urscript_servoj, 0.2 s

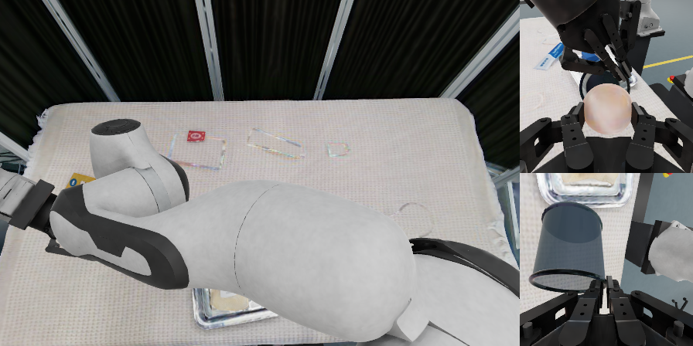R joints 19 30 34 -103 11 114 82, 311 256 177, -49 10 -87, -87 -19 46, 5. L joints 22 15 12 -127 -33 88 114, 359 336 184, -27 -81 -52, -95 31 1, 51. Camera 225 2 857, 41 1 -91, 4 -100 1
servoj([0.3322, 0.5282, 0.5989, -1.7923, 0.1910, 1.9880, 1.4261]) # right
rq_move(240) # right
servoj([0.3833, 0.2588, 0.2176, -2.2080, -0.5779, 1.5276, 1.9954]) # left
rq_move(102) # left

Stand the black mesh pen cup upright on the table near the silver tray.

servoj([0.3330, 0.5316, 0.5983, -1.7890, 0.1879, 1.9869, 1.4282]) # right
rq_move(255) # right
servoj([0.3714, 0.2427, 0.2050, -2.2597, -0.5977, 1.5575, 2.0013]) # left
